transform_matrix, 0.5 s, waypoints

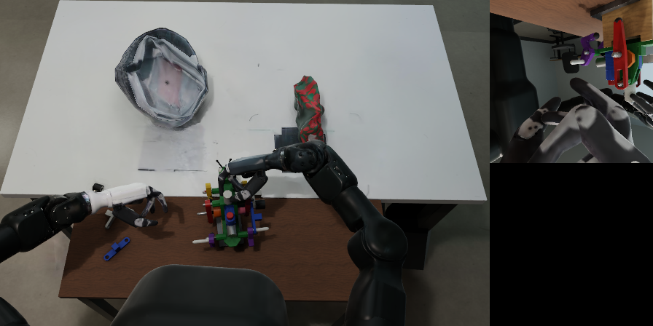R 452 16 175, -79 57 -23, 57 82 3, 19, tips -74 91 151, -80 134 160, -83 101 130, -110 121 131, -96 103 84. L 410 169 142, -49 -85 -20, 85 -52 10, 27, tips 65 98 154, 69 146 160, 74 111 130, 101 133 132, 88 112 84. Camera 28 -40 1102, 49 2 -87, 5 -100 1
right matrix: -0.207 0.575 -0.792 0.452 0.107 0.818 0.566 0.016 0.973 0.032 -0.231 0.175; gripper: 0.019; thumb: -0.074 0.091 0.151; index: -0.080 0.134 0.160; middle: -0.083 0.101 0.130; ring: -0.110 0.121 0.131; little: -0.096 0.103 0.084
left matrix: 0.188 0.851 -0.491 0.410 0.124 -0.516 -0.847 0.169 -0.974 0.099 -0.203 0.142; gripper: 0.027; thumb: 0.065 0.098 0.154; index: 0.069 0.146 0.160; middle: 0.074 0.111 0.130; ring: 0.101 0.133 0.132; little: 0.088 0.112 0.084

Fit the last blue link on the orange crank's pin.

right matrix: -0.201 0.575 -0.793 0.452 0.119 0.818 0.563 0.015 0.972 0.018 -0.233 0.173; gripper: 0.000; thumb: -0.074 0.090 0.151
left matrix: 0.436 0.683 -0.587 0.403 0.258 -0.719 -0.645 0.197 -0.862 0.130 -0.490 0.148; gripper: 0.026; index: 0.069 0.145 0.159
